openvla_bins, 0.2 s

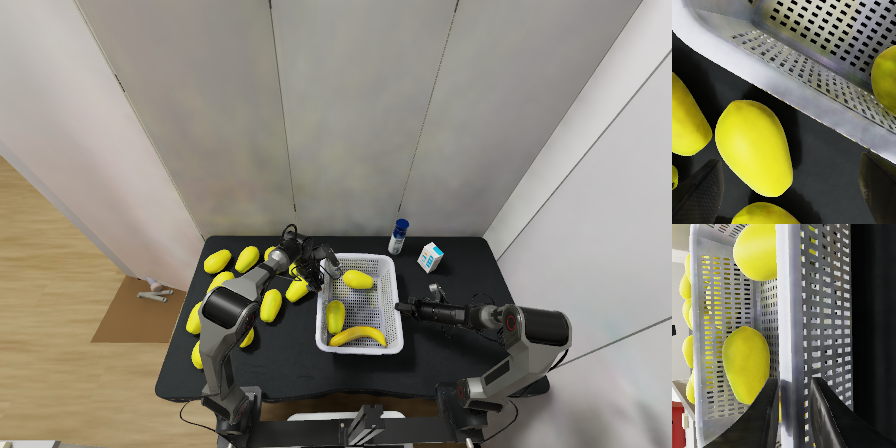R 205 268 924, -79 5 62, 53 56 63, 14. L -83 176 945, 7 55 83, 49 71 -51, 77. Camera 977, 3 -64 -76

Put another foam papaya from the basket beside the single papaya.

128 128 128 128 128 128 14 148 122 117 141 133 153 197
